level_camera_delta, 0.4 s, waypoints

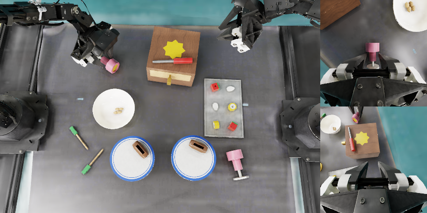R 176 622 415, -63 77 14, 25 2 97, 29. L -189 761 396, 27 94 -21, -59 -1 -81, 39. Camera 787, -1 96 29, 100 1 0

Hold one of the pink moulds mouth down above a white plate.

R500500500500500500501 L500500500500500500461
